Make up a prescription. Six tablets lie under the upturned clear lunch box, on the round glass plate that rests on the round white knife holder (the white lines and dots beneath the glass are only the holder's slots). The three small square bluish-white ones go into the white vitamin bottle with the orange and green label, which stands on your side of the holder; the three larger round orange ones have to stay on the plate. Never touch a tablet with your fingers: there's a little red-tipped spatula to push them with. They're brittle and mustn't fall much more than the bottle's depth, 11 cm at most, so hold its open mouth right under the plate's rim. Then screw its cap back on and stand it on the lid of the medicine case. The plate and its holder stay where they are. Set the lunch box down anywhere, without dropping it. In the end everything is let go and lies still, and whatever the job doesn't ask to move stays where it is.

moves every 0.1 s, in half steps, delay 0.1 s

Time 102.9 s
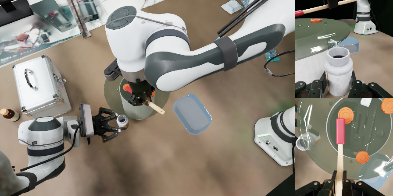C566 R499659317517598487566499575013e606567324 L477688306591536520522500402045e413569218

R510472535488552491490
R508484527489540492490
R506496519490530494490
R502504508491518496490
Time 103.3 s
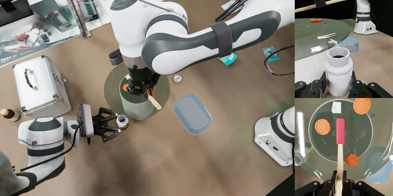C566 R500659324515597481582498556013e606567326 L477688306591536520522500402045e413569218

R498510501492510498490
R492508502491506500490
R486502508491504500490
R487496505494504501490
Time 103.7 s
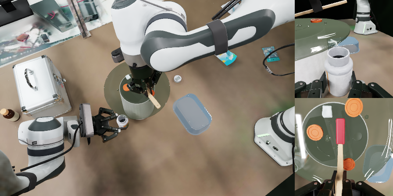C566 R500662326516596479584498554014e606568327 L477688306591536520522500402045e413569218

R483490507494502501490
R482486508
R483486510
R482488512
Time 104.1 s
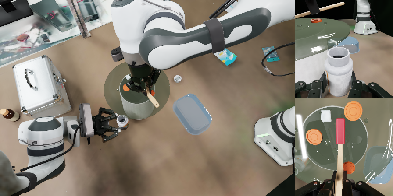C566 R499662327515596478585499553014e605569329 L477688306591536520522500402045e413569218

R483488514
R484488516
R488488511
R493488508
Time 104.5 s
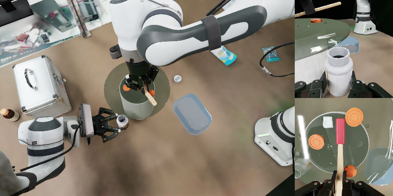C566 R497663329514596477586500552014e604570330 L477688306591536520522500402045e413569218

R497488506
R500488504
R500488504
R500488504
R500488504
R501488506
R501488506
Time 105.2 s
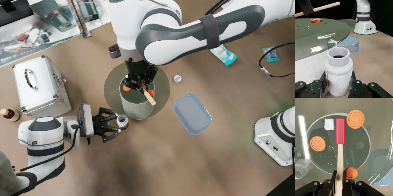C566 R496662329514596477586500552014e603571330 L477688306591536520522500402045e413569218

R500488504
R499490503
R499492503
R499492503
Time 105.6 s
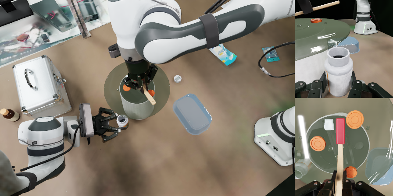C566 R496662329515596476586500552013e603571330 L477688306591536520522500402045e413569218

R500492504
R502492503
R502492503
R500492504
R499494503
R501494502
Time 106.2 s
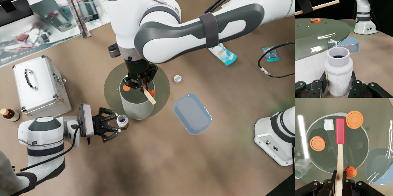C566 R496662329515596476586499551013e603571330 L477688306591536520522500402045e413569218

R501496502
R501496502
R501496502
R501496502
R501496502
R500496500
hold
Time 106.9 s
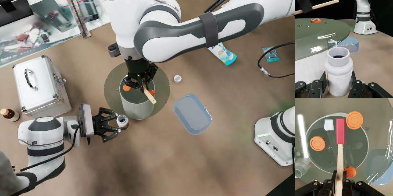C566 R497661330515596477585499553013e603571330 L477688306591536520522500402045e413569218

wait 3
R494502497 L477504504500496500490
R487504493496500497490 L455508509500494500490
R480504488 L436508517500490500490
R474504487 L428508522499488498490
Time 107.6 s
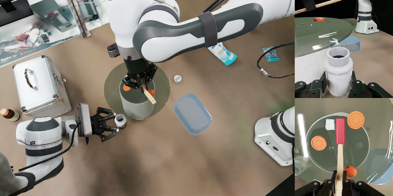C566 R496661329516596476585499553013e601572330 L473688307590537523525500403045e412569218

R471504484 L430506530501486497490
R472502486 L435504539501486497490
R479500491 L445502549500486496490
R486500496 L452500561500488496490
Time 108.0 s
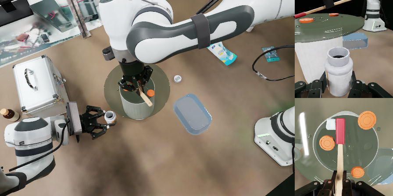C566 R492662327517595475584500555013e599574331 L463689311588538529531500405045e410569218

R493500499502506499490 L457502572500490496490
R498500501502506499490 L464506579500494496490
R498500501502506499490 L473514579500494496490
R500500500502506499490 L480520575498494497490
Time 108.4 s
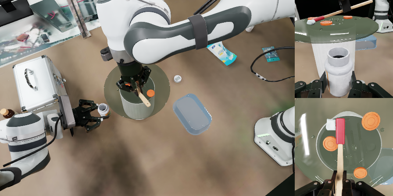C566 R491662326516595474584500555013e598575331 L456686320586537534536501407045e408571220

R500500500502506499490 L485524556498494497490
R500500500502506499490 L490524551498492497490
R500500500502506499490 L493520550498492497490
R500500500502506499490 L495518549499490498490
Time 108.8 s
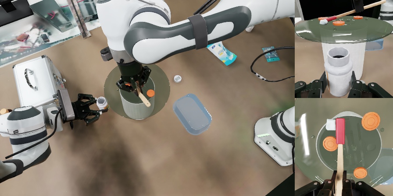C566 R491662326516595474584500555013e598575331 L455687325586537535538501407045e407573222

L497514548499488498490
L500514546498488497490
L505514543498490497490
L505516543498490497490
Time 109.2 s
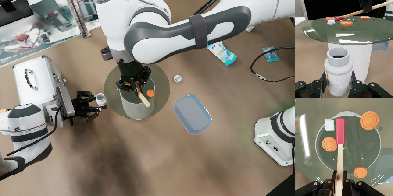C566 R491662326516595474585499552013e598575331 L454686329584537539541501409045e407574223

L505518538499492498490
L507516533501492497490
L509512529500494496490
L507512526500494496490
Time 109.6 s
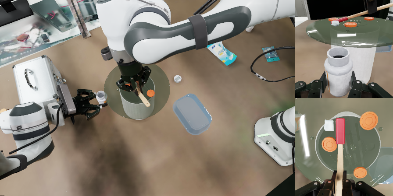C566 R491662326516595475585499552013e598575331 L455686331584537540543501410045e408574224

L506514524
L504516523
L504516523
L504516523
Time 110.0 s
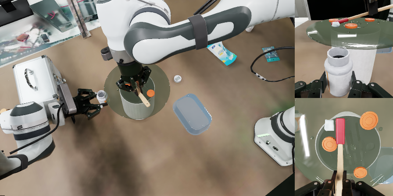C566 R491662326516595475585499553013e598575331 L455686331584537540543501410045e408574224

L504516523
L503516519
L501512513
L498508508
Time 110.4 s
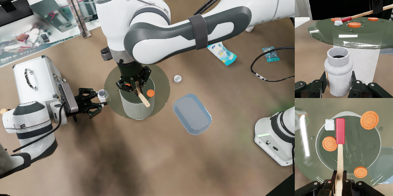C566 R491662326516595475585499553013e598575331 L456687333583536542545500411045e408575225

L496502505
L497498502
L497496502
L496496500
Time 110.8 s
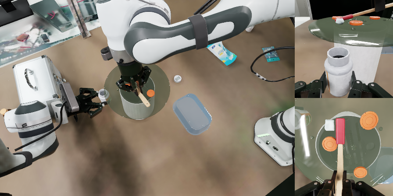C566 R491662326516595475585500553013e597575331 L456688334583536542545499411045e407576226

L496496500
L497498499
L497498499
L497498499
L497498499
L496498500
R495498496 L496498497
R488498491 L496498497
R479498487 L497498499
R470498482
R462500480
R456502479
R454504480
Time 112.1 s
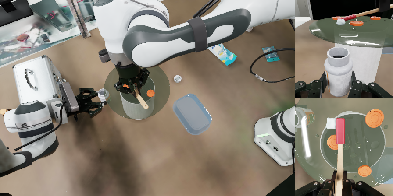C566 R488661323515596476585500553013e596576331 L456688334583536542545499411045e407576226

R455504481
R458504482
R461504483501500497490
R472502490
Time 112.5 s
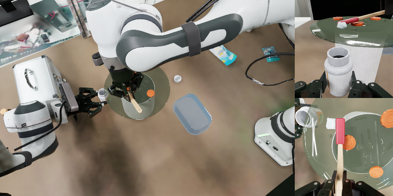C566 R483662320514596475585501552013e592579330 L455688335583536542545499411045e407576226

R476504490503500498490
R480506493505500497490
R480508493506500499490
R479508491506500499490
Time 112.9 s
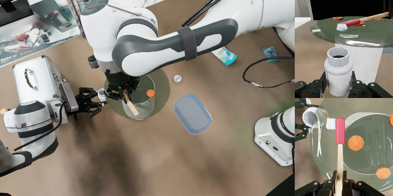C566 R480662318513596477585500552013e590581329 L456688335583536542545500411045e407576226

R476510490505500502490
R473510492505500502490
R474510494505500502490
R479508496
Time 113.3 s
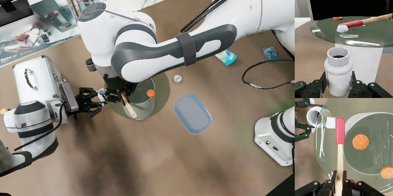C566 R479663317513597480585500553013e589581328 L456688335583536542545500411045e407576226

R481508499
R485506502
R486504503
R486504503
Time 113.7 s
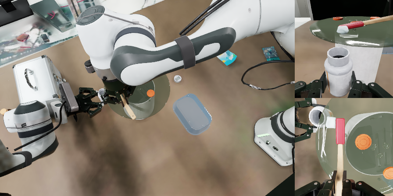C566 R478663316512597481585500553013e589581328 L456688335583536542545500411045e407576226

R486504503
R488504502
R488506502
R489506501
R491504500
R491502500
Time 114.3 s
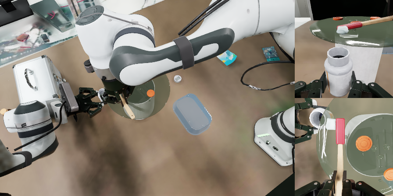C566 R477664316512597481585500552013e588582328 L456688335583536542545500411045e407576226

R493502499
R494502501
R494502501
R494502501
R494502501
R494502501
R494502501
R496502500
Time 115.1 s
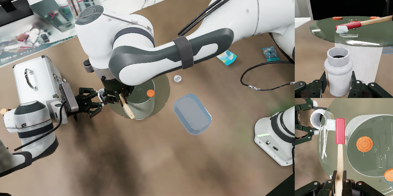C566 R477664317512597481585500552013e588582327 L456688334583536542545500411045e407576226

hold
hold
R504500500
R506500499
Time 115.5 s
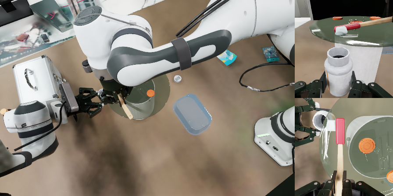C566 R476664317512597481585500552013e587583327 L456688334583536542545500411045e407576226

R506500499
R504500500
R504500500
R504500500
R499500498
R494502494502498499490
R491502491
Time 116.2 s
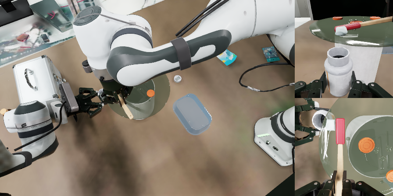C566 R476664316512597481585499552013e587583327 L456688334583536542545500411045e407576226

R487502489503500501490
R485502490
R486502492503500501490
R484502493
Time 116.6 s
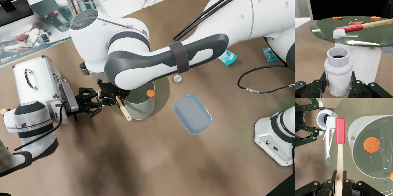C566 R474665315512598482585499553013e585585326 L456688334583536542545500411045e407576226

R484502493503500501490
R483500491
R483500491503502501490
R490498494
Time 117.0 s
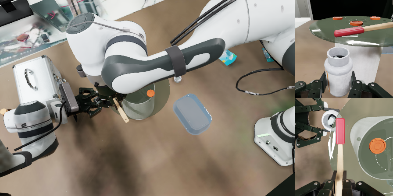C566 R471665313511598484585499553013e584586325 L456688334583536542545500411045e407576226

R495498498
hold
R502496503
R510482506
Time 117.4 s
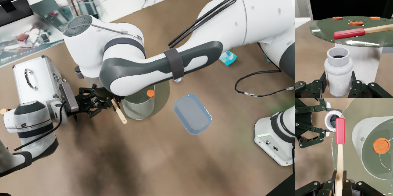C566 R470665313511598484585499553013e583587324 L456688334583536542545500411045e407576226

R517468509
R523456512
R531446515
R529454511
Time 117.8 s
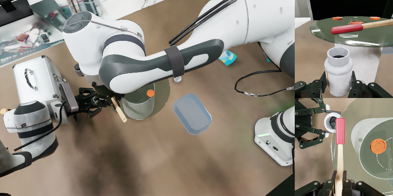C566 R471662315511598485585499552013e583586324 L456688334583536542545500411045e407576226

R525466504
R521478497
R519488494
R519492494
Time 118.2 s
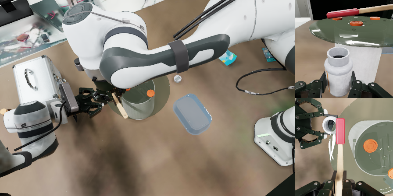C566 R472659316510598486586498552013e585585324 L456688334583536542545500411045e407576226

R519492494
R519492494
R519492494
R519492494
R518490492
R516490491
R510492494
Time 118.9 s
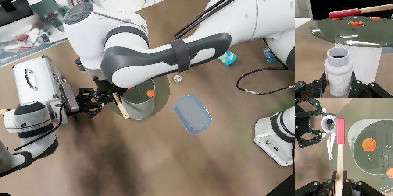C566 R473658316511598485586498552013e585584325 L456688334583536542545500411045e407576226

R508496493
R506498494
R504498495
R503498496
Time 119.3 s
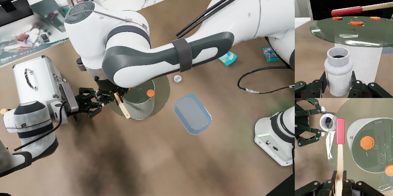C566 R474658316511598485585498552013e586583324 L456688334583536542545500411045e407576226

R503496496
R502496495
R502496495
R502496495
R502496495
R502496495
R501498497
hold
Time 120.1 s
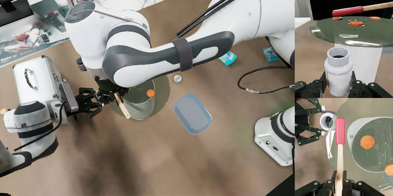C566 R474658315511598484585498552013e586583325 L456688334583536542545500411045e407576226

hold
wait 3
R525494511501498502490 L486500496
R551488522502496503490 L474500494
R576484533503494505490 L461500492
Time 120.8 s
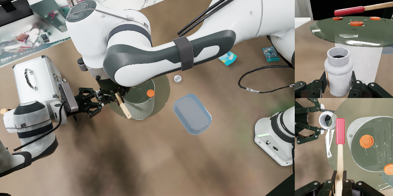C566 R476658316511598484585499553013e589580325 L454688334583535543546500411045e407576226

R569484530505496504490 L468500492
R577484533506496503490 L477492479499508503490
R581484531506496503490 L485484465499512503490
R585486530506496503490 L487478452498516505490
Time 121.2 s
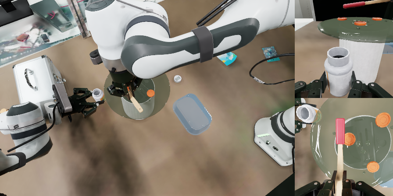C566 R487655321511598485583500555013e599572325 L450687333584534543545500411045e405575225

R566488525506496503490 L490482457497512504490
R568486528506496503490 L496478452497514504490
R570482527505494504490 L505474447496516505490
R577478533505494504490 L510472440496518505490
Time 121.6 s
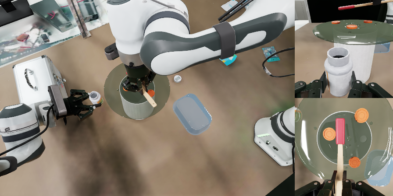C566 R498654325511598486582499557013e608565321 L449683328586534538540501408045e405573222

R559480529506496506490 L507478450495514503490
R562480530506496506490 L506474449495514503490
R567480529506494506490 L505474447495514503490
R576480533506494506490 L506470442493516504490
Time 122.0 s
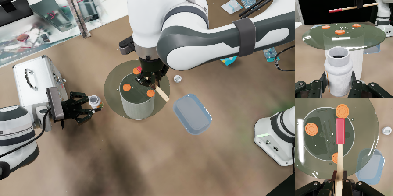C566 R509653329511599487581499559013e617560315 L450679322588534533534502406045e405569218

R558480527507496508490 L503478452493512504490
R560484531507496508490 L505476451493514504490
R565488530507494508490 L509474447495516503490
R575492536507492508490 L511472441495518503490
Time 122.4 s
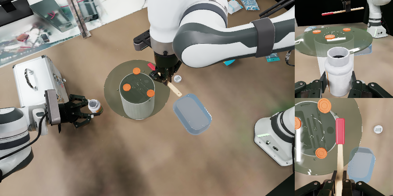C566 R520652334511599488579499561013e625556308 L452675315590534527528502404045e406567213

R556490531507494508490 L507480455493512504490
R558496530507494508490 L509478454494512506490
R558502530507494508490 L513478449494514506490
R566510532505494509490 L519474444494518506490
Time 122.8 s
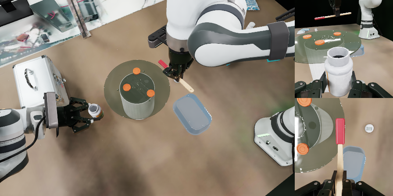C566 R531654338510599490578498563013e631555301 L454671309592534522523502403045e407564210

R549504526505494509490 L516480455494514506490
R549510526505494509490 L520480457494514506490
R549518526507494508490 L525482454494514506490
R554528527507492508490 L533480448494518506490
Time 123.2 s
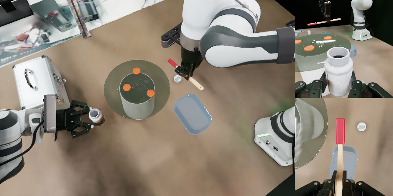C566 R541659343509599491577499564013e636554295 L457667303593533516516502401045e408562206

R539518522504494507490 L525486459495514507490
R537524521504494507490 L528486459495514507490
R535530522505494509490 L533486457495514507490
R539540524505492509490 L540484453495518507490
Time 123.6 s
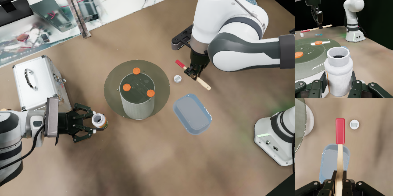C566 R549667346509599492576498565013e638554293 L461664298594533510510502401045e410561203

R526528518504494507490 L531488462495514507490
R526532518504494507490 L531488462495514507490
R524536519504492507490 L532486459495514507490
R528546521504492507490 L538484454495516507490
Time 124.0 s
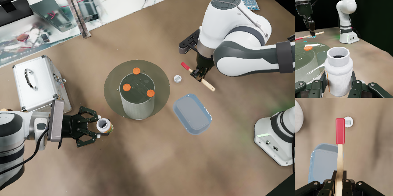C566 R557675349508599493575498566013e639554292 L466662292594533505504502400045e411559200

R519532517504494507490 L530488463495514507490
R520538519504494507490 L531488462496514509490
R518542520504492507490 L532486459496516509490
R523552524504492507490 L538484454496518509490
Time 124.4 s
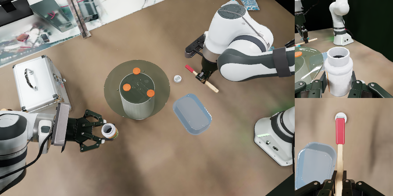C566 R564684351507600495574498567013e639554292 L471659287594533499498502400045e413558197

R512540518501492506490 L530488463496514509490
R513546520500492504490 L517494477496508509490
R511552524500492504490 L506500485495506507490
R516564528500490504490 L498502492495504507490
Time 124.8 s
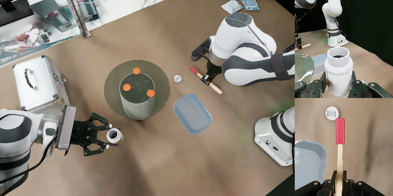C566 R571692353506600496574498568013e639554294 L475657283594533494493502400045e414557195

R506552524500492504490 L497504495497504506490
R509556525499490503490 L498504497497504506490
R511562528501490502490 L498504497497504506490
R517570531503488501490 L498504497497504506490
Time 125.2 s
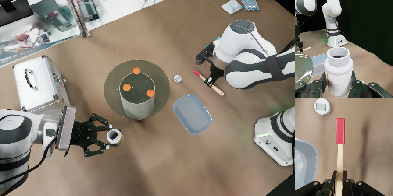C566 R576701355504600496573499568013e636554300 L475657283594533494493502400045e414557195

R507554526501490502490 L498504497497504506490
R497564520501490502490 L498504497497504506490
R487572518501490502490 L497502499497502506490
R479558516501492502490
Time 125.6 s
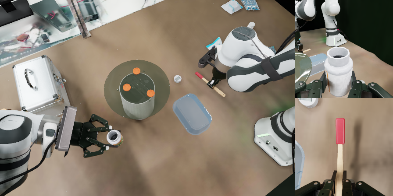C566 R581710358505600498571498570013e632555308 L475658282594535493492500400045e414557195

R475552512 L500496504
R470544512 L501498506
R468528516 L501498506
R466516517 L501500506
